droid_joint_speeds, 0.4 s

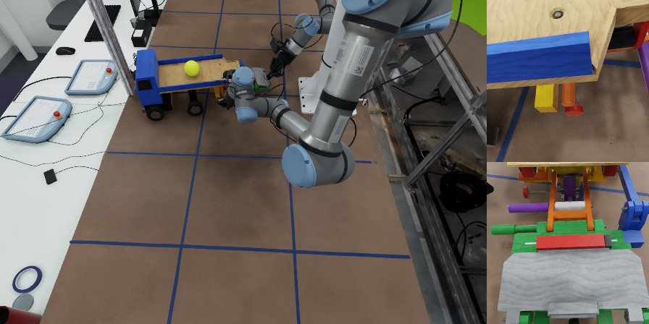R joints 2 -64 109 -79 58 73, 292 -53 74, 56 12 -82, 22 -98 0, 0. L joints -34 -114 -91 -135 -107 4, 483 152 63, 25 -40 -88, -96 -22 -17, 0. Camera 379 1118 998, 2 -57 -82, -100 -3 0

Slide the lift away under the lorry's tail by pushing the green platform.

[0.02, 0.02, -0.01, -0.01, 0.02, -0.02, 1.00, 0.00, 0.00, 0.00, 0.00, 0.00, 0.00, 1.00]
